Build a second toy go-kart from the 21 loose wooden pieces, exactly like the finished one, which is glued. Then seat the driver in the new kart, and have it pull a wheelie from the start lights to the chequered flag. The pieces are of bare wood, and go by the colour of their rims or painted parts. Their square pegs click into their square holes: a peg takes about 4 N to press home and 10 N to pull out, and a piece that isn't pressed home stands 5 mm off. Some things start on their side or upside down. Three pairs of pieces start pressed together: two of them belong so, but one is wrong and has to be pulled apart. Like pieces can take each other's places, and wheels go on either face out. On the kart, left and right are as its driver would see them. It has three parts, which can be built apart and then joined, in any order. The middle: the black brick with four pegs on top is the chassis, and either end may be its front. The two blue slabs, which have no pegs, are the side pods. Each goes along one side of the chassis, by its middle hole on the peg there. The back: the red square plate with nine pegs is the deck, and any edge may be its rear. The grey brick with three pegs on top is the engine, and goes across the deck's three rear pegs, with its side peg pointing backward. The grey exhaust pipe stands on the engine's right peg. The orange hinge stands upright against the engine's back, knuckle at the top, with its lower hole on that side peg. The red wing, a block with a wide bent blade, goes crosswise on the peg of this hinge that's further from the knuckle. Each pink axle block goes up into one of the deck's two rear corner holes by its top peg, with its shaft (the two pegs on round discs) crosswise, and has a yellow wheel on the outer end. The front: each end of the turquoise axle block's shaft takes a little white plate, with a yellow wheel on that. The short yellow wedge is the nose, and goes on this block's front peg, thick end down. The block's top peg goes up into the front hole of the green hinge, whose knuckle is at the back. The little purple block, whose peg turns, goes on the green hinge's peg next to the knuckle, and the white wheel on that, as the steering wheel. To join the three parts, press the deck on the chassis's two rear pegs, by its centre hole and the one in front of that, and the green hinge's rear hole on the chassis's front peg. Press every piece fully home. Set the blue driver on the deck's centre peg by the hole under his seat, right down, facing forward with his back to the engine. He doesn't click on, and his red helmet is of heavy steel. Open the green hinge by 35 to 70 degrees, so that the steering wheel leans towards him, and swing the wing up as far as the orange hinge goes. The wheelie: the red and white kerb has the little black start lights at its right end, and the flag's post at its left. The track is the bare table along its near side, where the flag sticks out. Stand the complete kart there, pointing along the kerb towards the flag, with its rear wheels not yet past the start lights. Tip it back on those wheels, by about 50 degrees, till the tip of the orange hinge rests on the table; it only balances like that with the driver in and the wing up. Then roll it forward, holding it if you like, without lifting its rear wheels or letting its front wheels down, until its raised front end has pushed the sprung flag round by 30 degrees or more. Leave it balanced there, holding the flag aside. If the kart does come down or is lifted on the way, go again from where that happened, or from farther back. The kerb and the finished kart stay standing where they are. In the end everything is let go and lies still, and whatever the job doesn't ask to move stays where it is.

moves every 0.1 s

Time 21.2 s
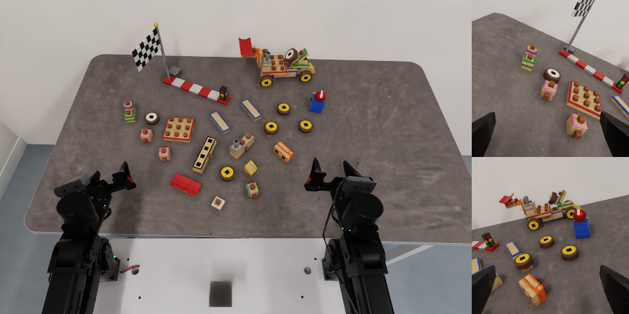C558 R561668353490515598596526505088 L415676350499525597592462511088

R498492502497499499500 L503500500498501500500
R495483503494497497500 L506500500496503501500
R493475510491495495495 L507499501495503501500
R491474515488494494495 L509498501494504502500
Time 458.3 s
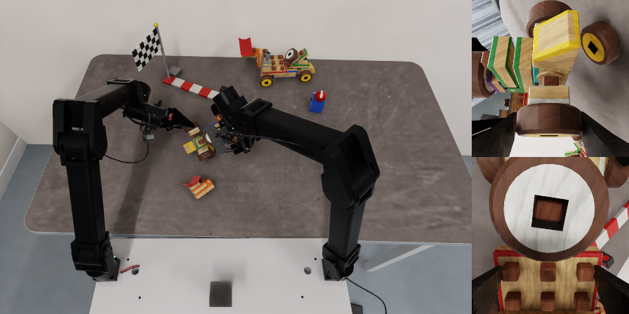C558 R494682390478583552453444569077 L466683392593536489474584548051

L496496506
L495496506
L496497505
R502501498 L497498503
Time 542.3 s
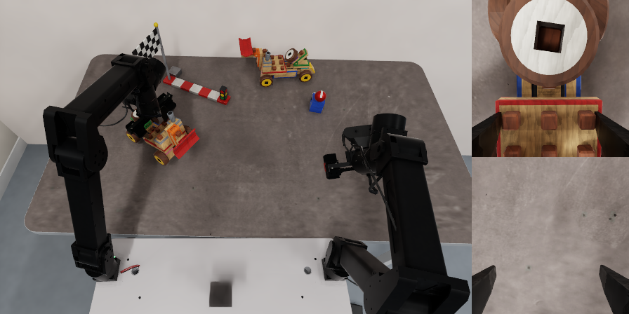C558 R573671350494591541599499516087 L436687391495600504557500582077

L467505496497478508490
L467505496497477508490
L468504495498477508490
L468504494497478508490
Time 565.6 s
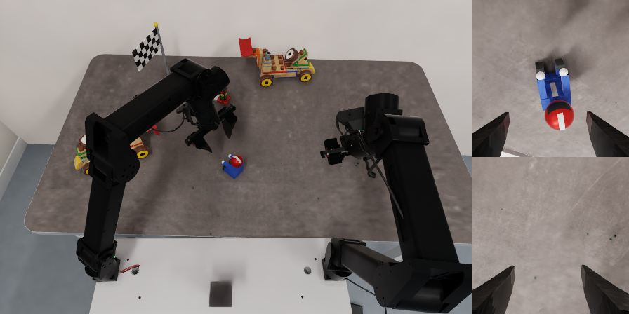C558 R568663355493591542598498522056 L488680372524596490574488566064

R511509486499504501500 L516515492494492505500
R512509486499504501500 L517518489494493505500
R509506490500503501500 L514515490495494505500
R505504493500502500500 L509510494496495504500
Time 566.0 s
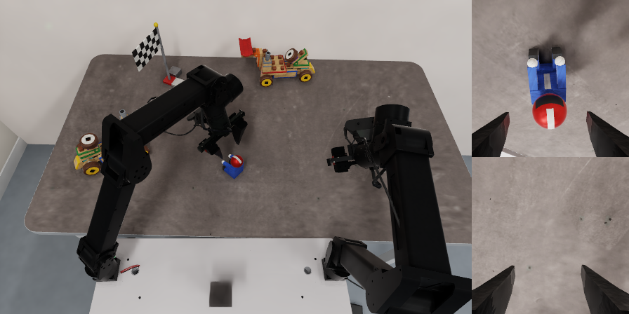C558 R573666350495591541599499516056 L496684369522596486570494571064

R501505497 L504511495497496504500
R500507499 L501512495497497504500
R500507499 L501512496498498504500
R500505500 L501512496498499503500
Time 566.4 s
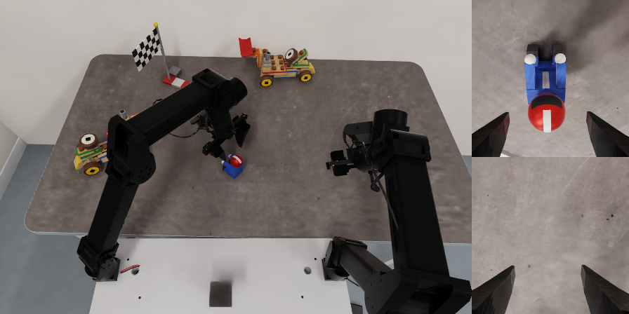C558 R573669350495591541599499516056 L497687368522596484568497574064

R500505500 L501512496499499503500
R500505500 L501511496499498503500
R500505499 L501511496498498503500
R500503500 L499509497499499503500
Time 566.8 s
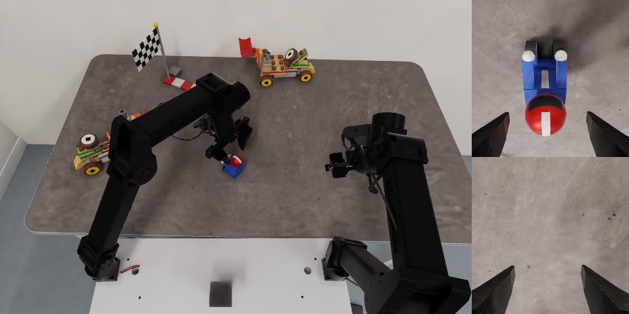C558 R573671350495591541599499516056 L499689367522596484567497574064

L497507498499499503500
L497505499499499503500
L497504499499500503500
L496504499499500503500
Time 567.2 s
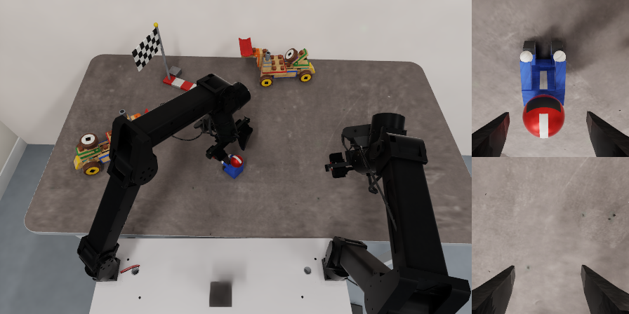C558 R573671350495591541599499516056 L499690367522596484567497574064

L496505497499500503500
L497504498
L498502500
L498501501
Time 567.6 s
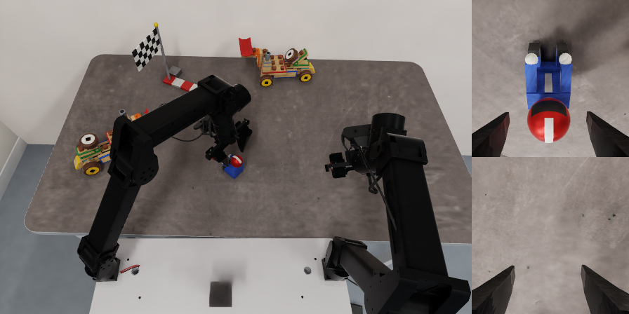C558 R573671350495591541599499516056 L499690367520597483567499574064

hold
hold
hold
L501506499
L502512499
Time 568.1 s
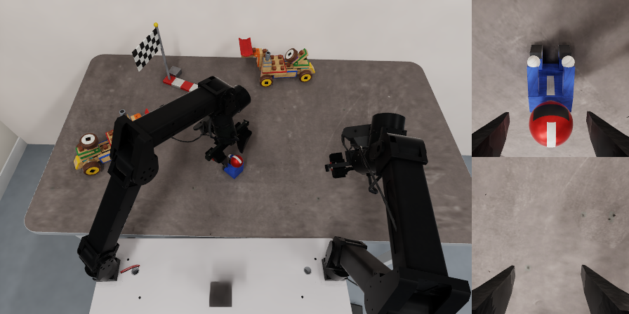C558 R573671350495591541599499516056 L498692366519597483567500574064

L504518499
L506521499
L506518499
L505513500
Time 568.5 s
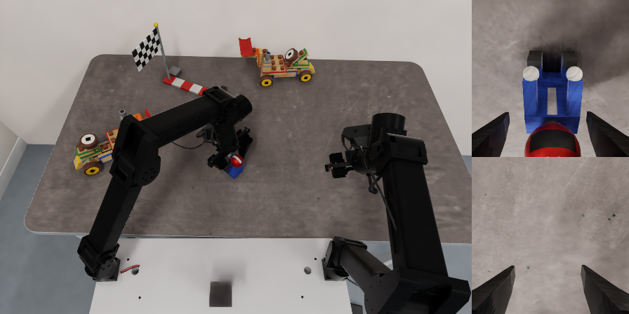C558 R573671350495591541599499516056 L499699365519597483567501574064

L503507501
L502504501
L502502501500500500460
L502501501500500500460
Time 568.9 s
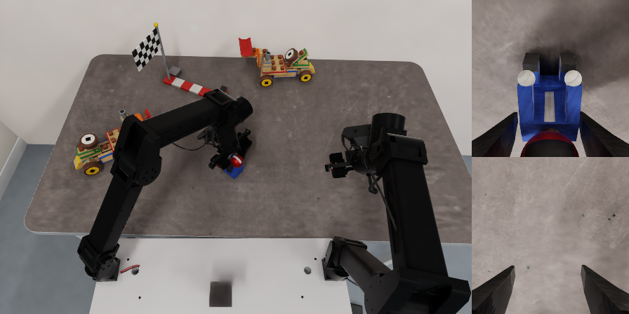C558 R573671350495591541599499516056 L500701365519597483567500574047

L501500500500500500460
L500500500501500500460
L500500500500500500460
L501500500500500500460
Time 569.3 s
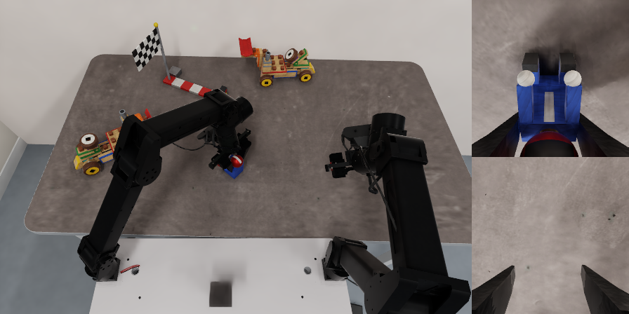C558 R573671350495591541599499516056 L500701365519597483567500574044

L500494500
L500490500
L500482499
L502475500
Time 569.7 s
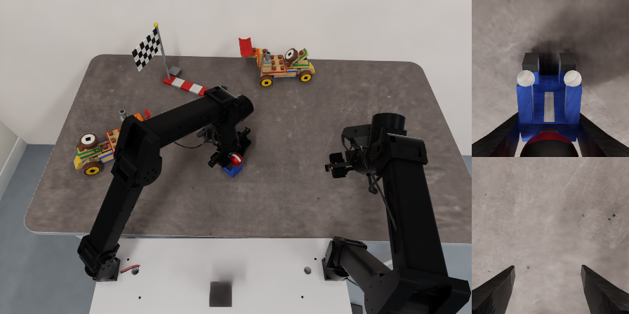C558 R573671350495591541599499516056 L499698366517597484567501574044

L502474499
L502477498
L501485497
L502491498
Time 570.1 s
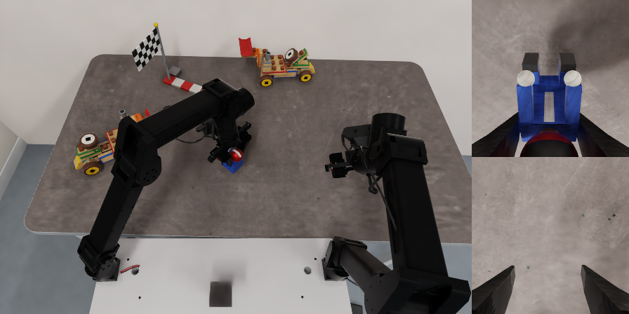C558 R573671350495591541599499516056 L499693366516597483567501574044

L502493498
L503493499
L503494499
L503493499
L503494499
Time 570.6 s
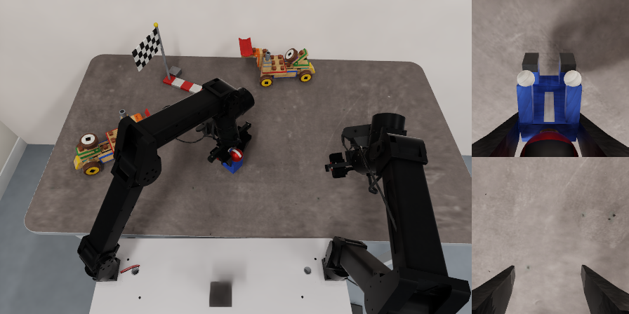C558 R573671350495591541599499516056 L499693366517597483567501574044

L502495499
L501497500
hold
hold
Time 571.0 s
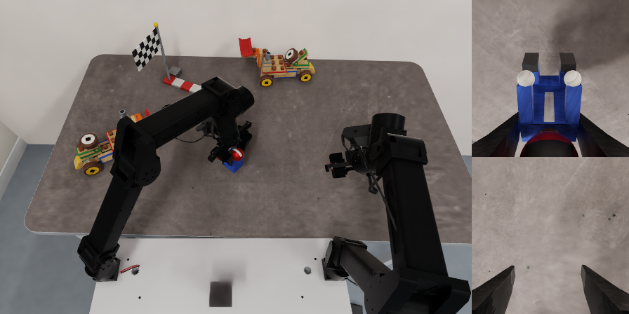C558 R573671350495591541599499516056 L500691365518597483567500574044

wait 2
L501489501502500498490
L502478502505500496490
L502461503508500493490
L501452505510499491490
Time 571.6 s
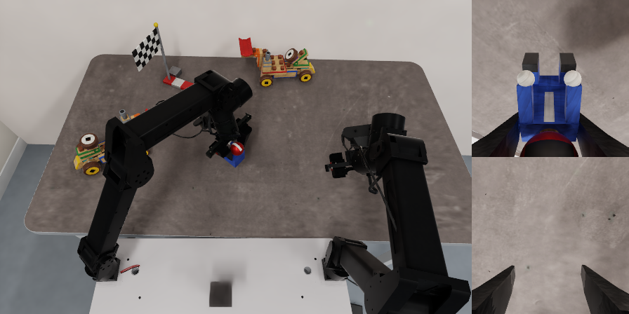C558 R573671350495591541599499516056 L500681366524596490566491574044

L489452513509494491490
L478455520509490492490
L471468525506487495490
L471480524505488497490
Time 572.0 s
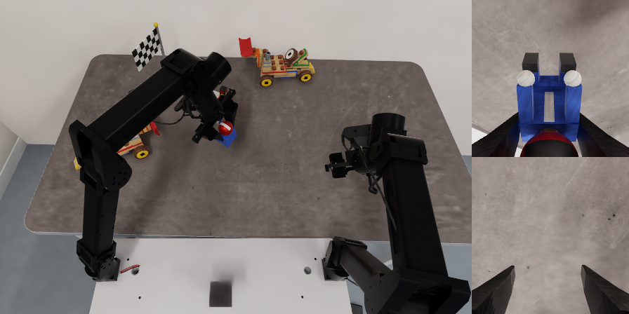C558 R573671350495591541599499516056 L493665372534594502557478579044

L473486522503488497490
L484491515503493498490
L483491515503492498490
L478491517503490498490
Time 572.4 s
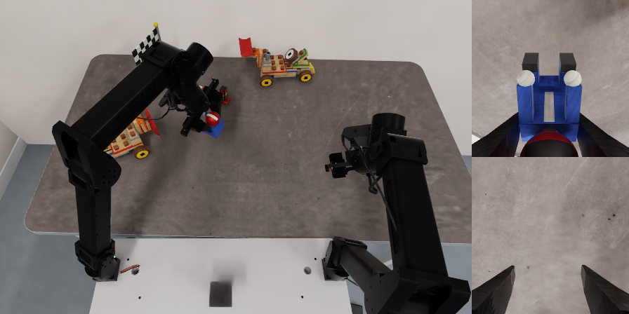C558 R573671350495591541599499516056 L483661377535593508545476586044

L470488522503487497490
L480491517504491498490
L481494515503492498490
L477494515502490498490
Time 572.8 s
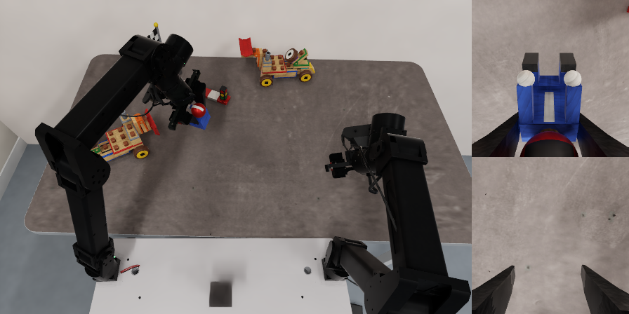C558 R573671350495591541599499516056 L474658382535593514533474591044

L467491520503487498490
L478493516503491499490
L479495513503492499490
L474495513502490499490
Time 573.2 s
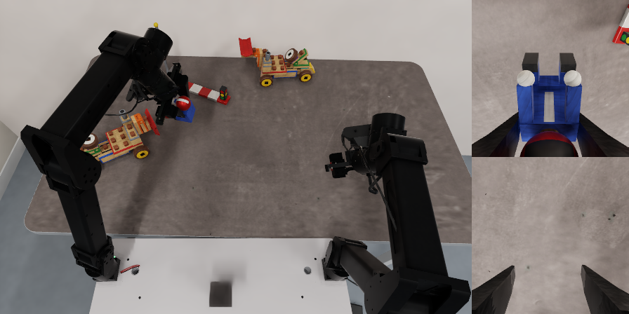C558 R573671350495591541599499516056 L463656386535592519521473594044

L464493517503486499490
L476495513503491499490
L478497511502491499490
L473497511502489499490
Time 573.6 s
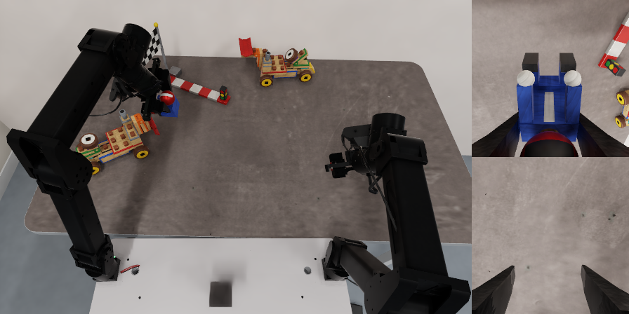C558 R573671350495591541599499516056 L454655389533592523509473596044

L463495513503486499490
L475495511503491499490
L477497509503491499490
L471498508502489499490
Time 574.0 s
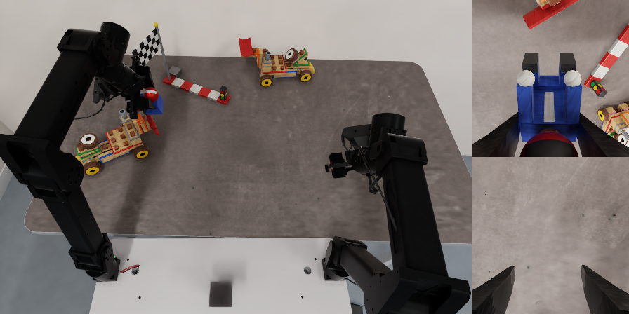C558 R573671350495591541599499516056 L441654391530591528493473596044

L462497510502486499490
L475497509502491500490
L476499506502491500490
L470500505501489499490
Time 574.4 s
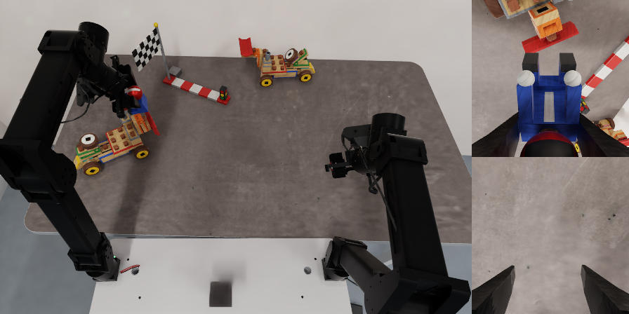C558 R573671350495591541599499516056 L430653392527591532479474594044

L460501506501486499490
L474501505502491500490
L478504503500491500490
L472507503499489499490
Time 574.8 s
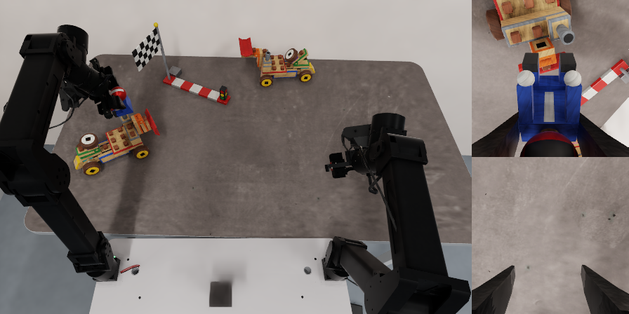C558 R573671350495591541599499516056 L419655391523591533466476591044

L462510502498486499490
L470521502495489499490
L480530503493493499490
L486535503491495499490
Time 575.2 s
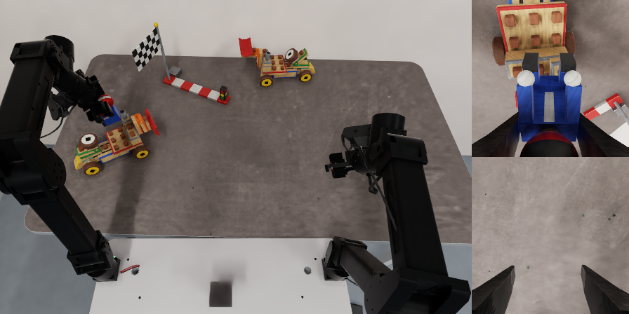C558 R573671350495591541599499516056 L409663390521594527453485587044

L491533502492497499490
L495529502493498499490
L498526502494499499490
L498522502495500500490
